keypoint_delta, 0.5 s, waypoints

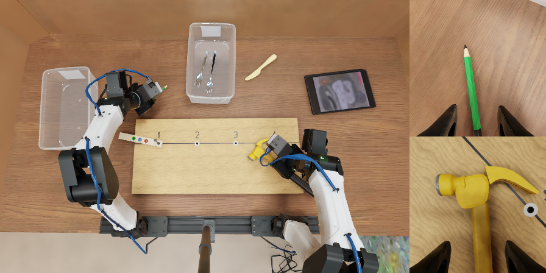R 234 832 90, -30 94 18, 66 7 75, 49. L -223 850 334, 35 82 45, 52 24 -82, 35. Camera 919, -2 98 20, 100 2 0

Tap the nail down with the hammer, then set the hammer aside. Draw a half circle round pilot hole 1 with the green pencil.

R500500500497500496503501503 L486531528548459517536484500
